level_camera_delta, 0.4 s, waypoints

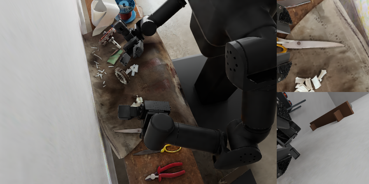R -33 809 524, -6 -51 -86, -77 57 -28, 37. L 16 981 277, -18 98 0, -1 0 100, 37. Camera 1043, 0 91 42, 100 0 0

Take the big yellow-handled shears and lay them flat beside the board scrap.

R500500500500500500501 L499505501500500500501
